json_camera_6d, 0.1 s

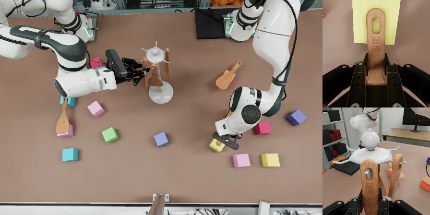R -69 -174 841, 81 -31 50, 49 82 -28, 27. L 334 135 1022, 3 32 95, -85 -50 19, 27. Camera 1079, -3 -31 -95
{"right": {"position": [-0.069, -0.174, 0.841], "rotation": [0.326, -0.476, -0.817, 0.494, 0.822, -0.282], "gripper": 0.027}, "left": {"position": [0.334, 0.135, 1.022], "rotation": [-0.533, 0.807, -0.255, -0.846, -0.497, 0.193], "gripper": 0.027}}

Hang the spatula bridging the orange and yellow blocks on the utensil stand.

{"right": {"position": [-0.071, -0.173, 0.840], "rotation": [0.322, -0.478, -0.817, 0.495, 0.821, -0.285], "gripper": 0.000}, "left": {"position": [0.333, 0.136, 1.023], "rotation": [-0.533, 0.806, -0.257, -0.846, -0.498, 0.193], "gripper": 0.000}}
